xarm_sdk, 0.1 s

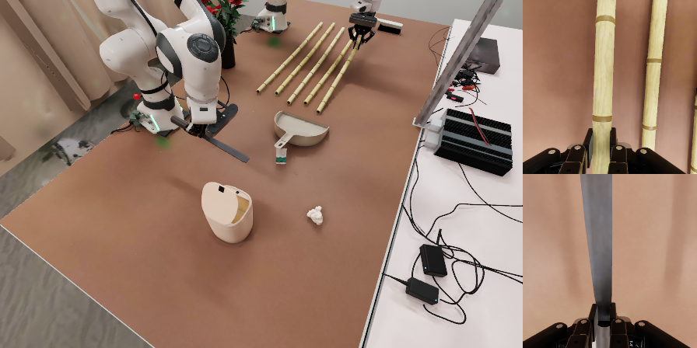R 308 -635 166, -31 7 -95, -7 -100 -5, 17. L 570 329 89, -4 -3 -100, -100 -5 4, 21. Camera 817 -1084 770, -32 52 -79, 87 49 -3
right.set_servo_cartesian([308.3, -634.8, 165.8, -177.3, 18.5, -3.4])
right.set_gripper_position(159)
left.set_servo_cartesian([570.3, 328.8, 89.4, 177.8, -1.9, -87.3])
left.set_gripper_position(196)

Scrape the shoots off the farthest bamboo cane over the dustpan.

right.set_servo_cartesian([290.5, -645.4, 128.7, -179.6, 16.4, -5.7])
right.set_gripper_position(4)
left.set_servo_cartesian([577.1, 340.7, 51.9, 178.9, -1.6, -88.4])
left.set_gripper_position(3)
